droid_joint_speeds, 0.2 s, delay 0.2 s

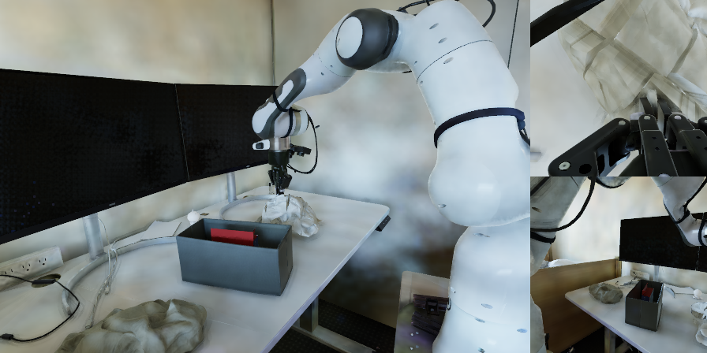R joints -41 31 5 -95 -2 126 -90, 546 -406 143, 0 0 -100, -82 57 0, 10. Camera 133 511 458, 44 -86 -24, -89 -45 -4

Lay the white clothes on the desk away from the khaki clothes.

[0.02, 0.08, 0.00, 0.06, -0.01, 0.02, 0.02, 1.00]
